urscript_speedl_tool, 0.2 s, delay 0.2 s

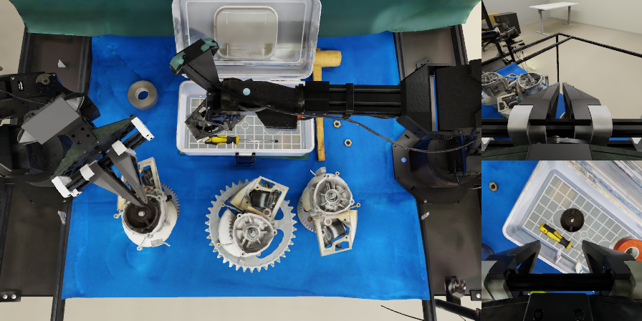R -45 645 232, -15 96 21, 82 0 57, 62. L -158 484 46, 63 17 -76, -77 1 -64, 0. Camera 784, 0 98 21, 100 0 0

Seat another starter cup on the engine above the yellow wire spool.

speedl(in_tool([0.008, 0.024, 0.072, -0.01, -0.07, 0.00]), a=5) # right
rq_move(0) # right
speedl(in_tool([-0.002, 0.004, -0.003, 0.00, 0.00, 0.00]), a=5) # left
rq_move(255) # left
